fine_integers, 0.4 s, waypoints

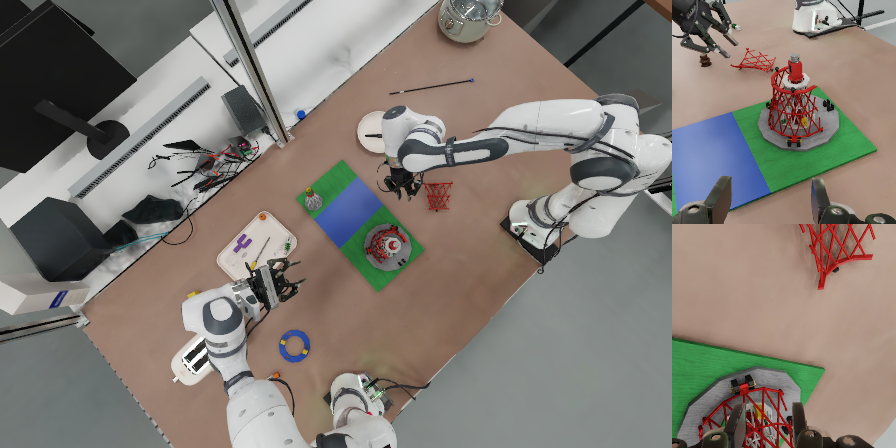R 413 -147 174, -56 16 -81, -78 -44 45, 32. L 467 318 268, -30 -80 -53, -92 39 -7, 54. Camera 409 205 1181, 10 -9 -99, -68 -74 0
41265,-14675,17394,23726,-15478,-8641,3224,46693,31783,26818,11883,-18776,7454,5351

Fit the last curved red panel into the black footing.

43366,-23875,13844,21813,-12159,-6048,3224,46692,31778,26809,11881,-18781,7437,5392
